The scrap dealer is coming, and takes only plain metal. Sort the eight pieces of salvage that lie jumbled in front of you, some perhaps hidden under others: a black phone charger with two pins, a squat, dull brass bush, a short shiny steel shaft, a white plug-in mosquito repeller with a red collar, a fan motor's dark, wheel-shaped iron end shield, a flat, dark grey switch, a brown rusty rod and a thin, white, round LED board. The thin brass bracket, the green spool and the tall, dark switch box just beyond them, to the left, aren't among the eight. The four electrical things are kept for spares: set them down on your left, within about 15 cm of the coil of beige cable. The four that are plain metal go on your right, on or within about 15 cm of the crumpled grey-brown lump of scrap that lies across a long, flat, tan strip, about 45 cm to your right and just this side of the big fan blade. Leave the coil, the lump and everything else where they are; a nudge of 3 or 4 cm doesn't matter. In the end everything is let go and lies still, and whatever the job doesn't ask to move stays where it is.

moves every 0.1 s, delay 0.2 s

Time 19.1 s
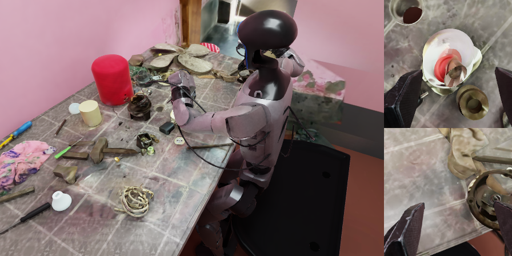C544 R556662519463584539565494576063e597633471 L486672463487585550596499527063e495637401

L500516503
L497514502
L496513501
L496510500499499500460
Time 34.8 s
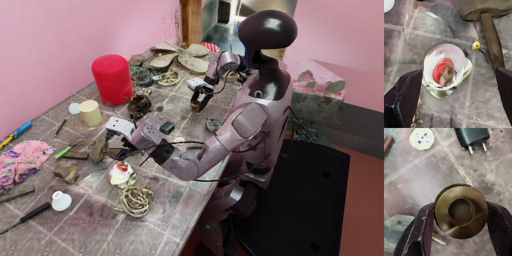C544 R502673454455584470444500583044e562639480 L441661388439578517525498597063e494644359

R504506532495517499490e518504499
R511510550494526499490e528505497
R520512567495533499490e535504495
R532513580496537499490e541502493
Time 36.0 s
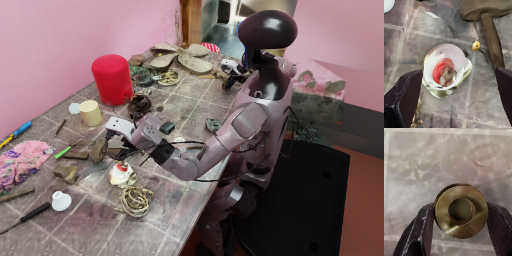C544 R543683511455588516539504592044e591638472 L441661388439578517525498597063e494644359

R508494509503502499490
R505497505
R504497503
R504498502
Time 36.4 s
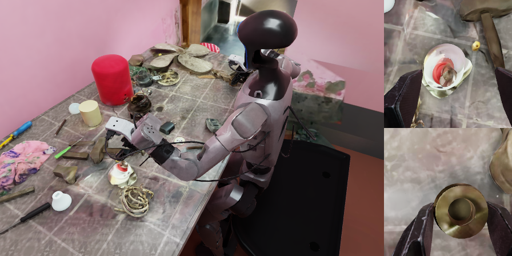C544 R547682515455587520543501590044e594636471 L441661388439578517525498597063e494644359

R504498502
R504499502
R503499502
R501499501
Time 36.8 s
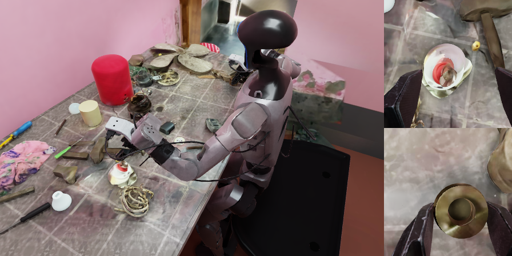C544 R548681515455587521543501590044e594636471 L441661388439578517525498597063e494644359

hold
R501506500
R500512500
R500517500
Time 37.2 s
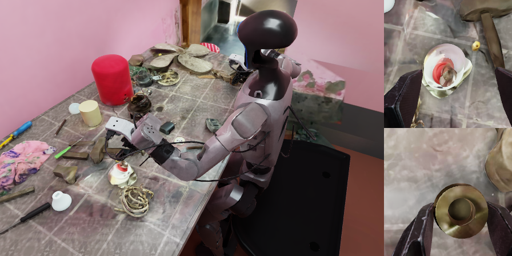C544 R548681515456587521544500590044e594636471 L441661388439578517525498597063e494644359

R501516499
R500514499
R499515499
R499515498
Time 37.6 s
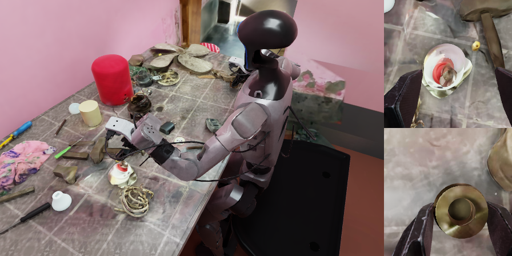C544 R549686516456587522544499590044e593638470 L441661388439578517525498597063e494644359

R500513499
R499508499499500500518
R499505499499500500518
R499503498499500500516
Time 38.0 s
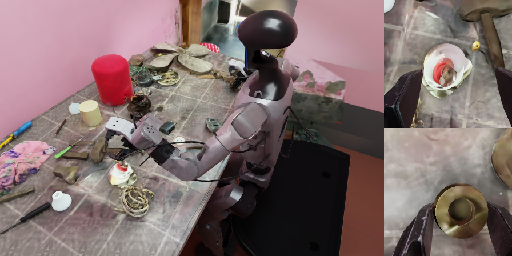C544 R549689516456587522544499590044e593639470 L441661388439578517525498597063e494644359

R501504497
R501504497
R501504497
R501504497
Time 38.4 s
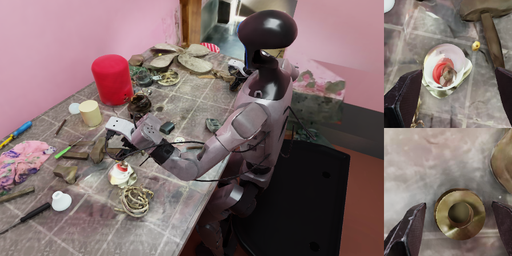C544 R548689516456587522544499590060e593639470 L441661388439578517525498597063e494644359

R503492496
R505479496
R502461489
R495449483
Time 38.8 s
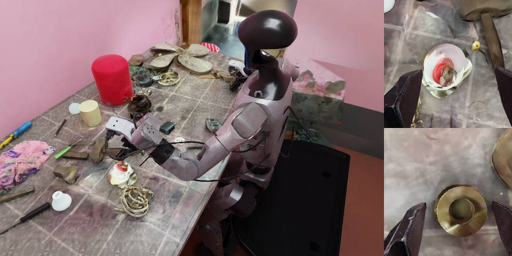C544 R550687516458588522544499590060e594638470 L441661388439578517525498597063e494644359

R488447475
R486448472
R488460475
R493469480
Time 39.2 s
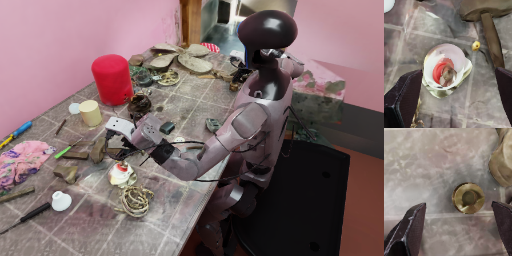C544 R547670509456587522544499590060e596633471 L441661388439578517525498597063e494644359

R498484488
R498493492
R499499497
hold
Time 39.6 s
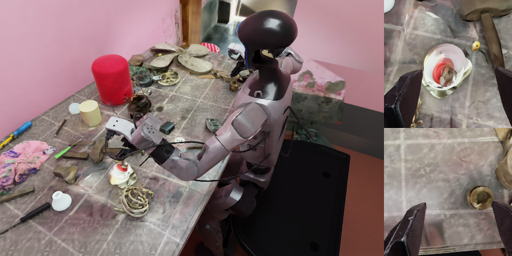C544 R544663504457587522543499590060e595631473 L441661388439578517525498597063e494644359

hold
hold
hold
hold
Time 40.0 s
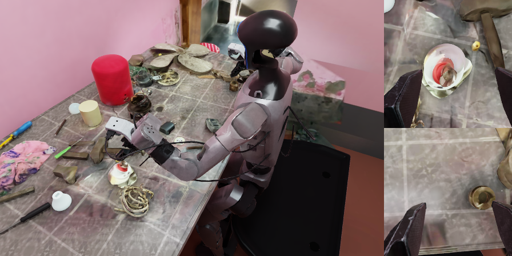C544 R544662504456587522543499590060e595631473 L441661388439578517525498597063e494644359

hold
L501500504500502500500e500500501
L503501513500506500500e499500503
L507503527499512500500e496499506
L512505541498519500500e494497510
L519507551497525499500e493495513
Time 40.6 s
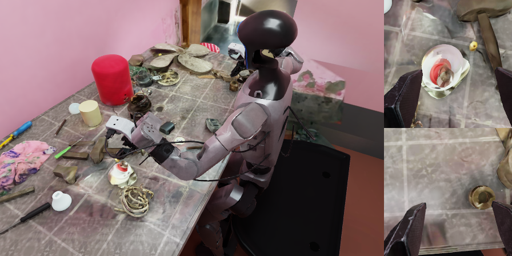C544 R544662504456587522544500590060e595631473 L441661391440578520530498595063e493643361

L526510557496529498500e492494516
L535514559495533497500e491493518
L542517557493535497500e491492519
L548520550491536496500e492490519
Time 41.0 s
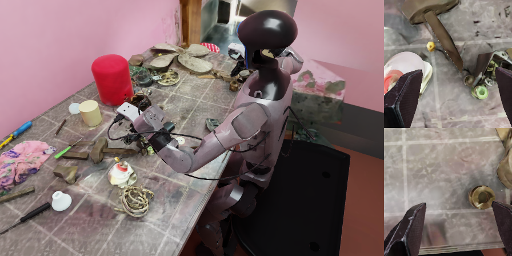C544 R544662504456587522544500590060e595631473 L448663411451579537560499580063e491641366

L551523542489536495500e492489520
L553525532487535494500e493488520
L551526521485533495500e494488520
L547526510484530495500e495488518
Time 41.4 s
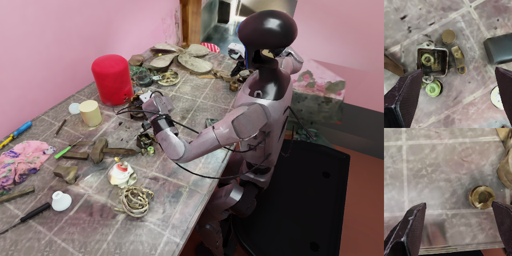C544 R544662504456587522544500590060e595631473 L465669429474585545588502548063e488637372

L541525501484526495500e496489516
L533522495485522496500e497490514
L526518491486517496500e498492511
L518514491489513497500e499494509
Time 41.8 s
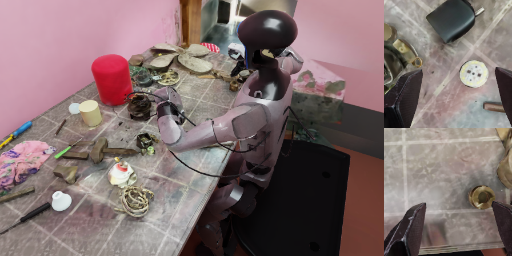C544 R544662504456587522544500590060e595631473 L479677432492594534599502516063e486633378

L511509494493508498500e499496506
L504504497497504500500e500498503
hold
L500499502
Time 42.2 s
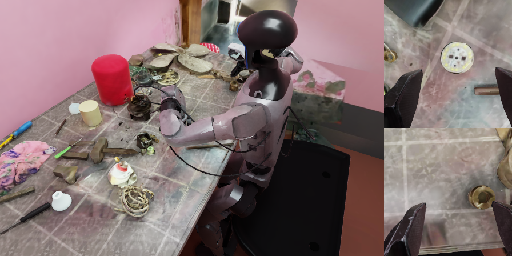C544 R544662504456587522544500590060e595631473 L484681429499597525600500504063e486631380

L499499502
L499499502
L499499502
L499499502
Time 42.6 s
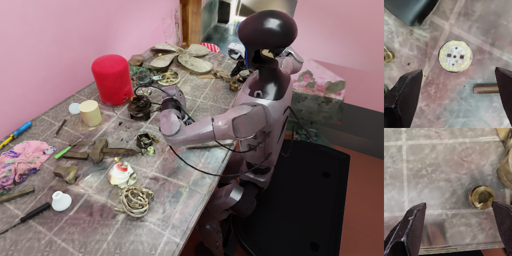C544 R544662504456587522544500590060e595631473 L484681429499597525600500504063e486631380

L499499502
hold
hold
hold
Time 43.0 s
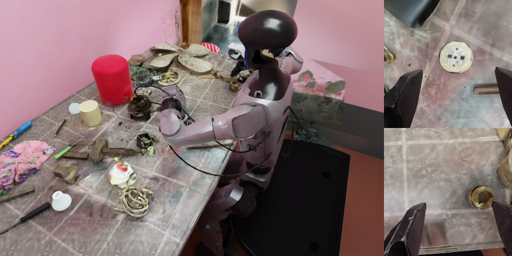C544 R544662504456587522544500590060e595631473 L484681430498597525600501503063e486631381

L500505501
L500511502
L500517501
L501520499
L500520499e499498499
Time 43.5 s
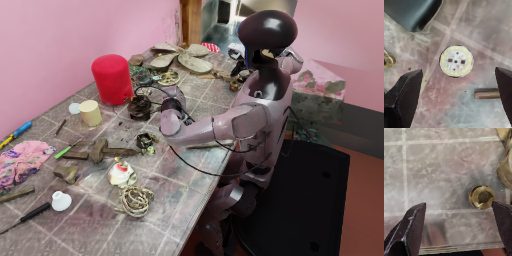C544 R544662504456587522544500590060e595631473 L484683431498597526600501504063e486632381

L501519500e499497500
L501517498
L503515498
L502512498
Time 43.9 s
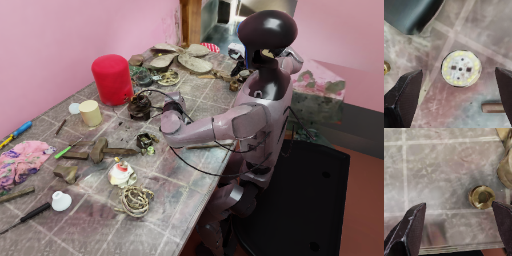C544 R544662504456587522544500590060e595631473 L484688431497597526600502504063e486632381

L501511498
L501510498
L501507498
L501505497
